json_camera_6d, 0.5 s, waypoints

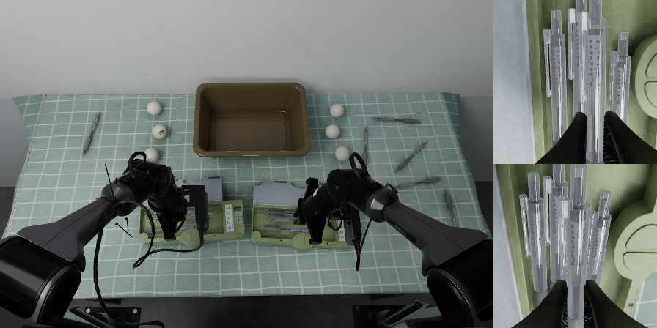R 125 129 819, -30 40 86, -2 90 -43, 10. L -157 121 822, 11 41 91, 10 90 -42, 9. Camera 871, 1 -43 -91
{"right": {"position": [0.125, 0.129, 0.819], "rotation": [0.954, 0.149, 0.261, -0.023, 0.902, -0.431], "gripper": 0.010}, "left": {"position": [-0.157, 0.121, 0.822], "rotation": [0.989, -0.132, -0.059, 0.095, 0.903, -0.420], "gripper": 0.009}}

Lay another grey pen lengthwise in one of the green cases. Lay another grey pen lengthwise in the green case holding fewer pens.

{"right": {"position": [0.125, 0.138, 0.835], "rotation": [0.955, 0.172, 0.241, -0.050, 0.897, -0.439], "gripper": 0.000}, "left": {"position": [-0.154, 0.132, 0.835], "rotation": [0.990, -0.127, -0.063, 0.087, 0.898, -0.432], "gripper": 0.001}}
